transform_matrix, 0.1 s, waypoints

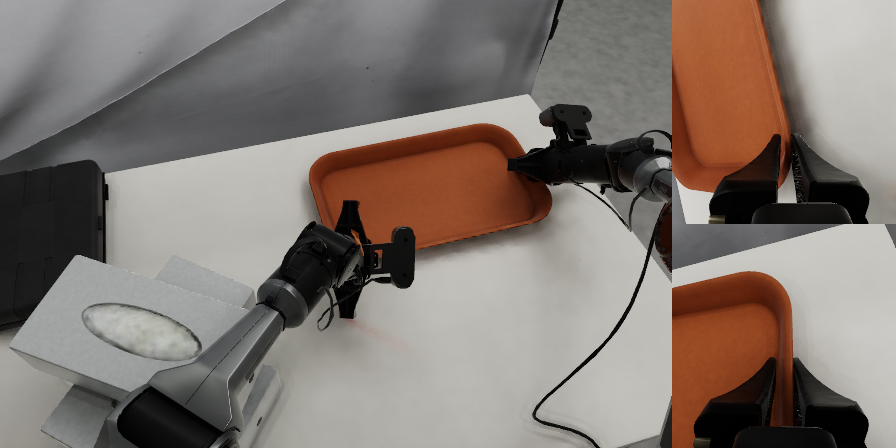R 553 -480 24, 71 17 -69, -4 -96 -28, 12. L 443 -144 32, 44 -39 -81, -79 27 -55, 8. Camera 29 18 733, 56 -17 -81, -28 -96 0
right matrix: 0.704 -0.043 0.709 0.553 -0.227 -0.959 0.168 -0.480 0.673 -0.279 -0.685 0.024; gripper: 0.012
left matrix: -0.433 -0.789 0.436 0.443 -0.881 0.270 -0.388 -0.144 0.189 -0.552 -0.812 0.032; gripper: 0.008

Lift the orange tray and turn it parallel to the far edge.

right matrix: 0.710 -0.038 0.703 0.552 -0.209 -0.965 0.159 -0.481 0.672 -0.260 -0.693 0.020; gripper: 0.000
left matrix: -0.424 -0.796 0.432 0.442 -0.884 0.259 -0.389 -0.146 0.198 -0.547 -0.813 0.027; gripper: 0.000
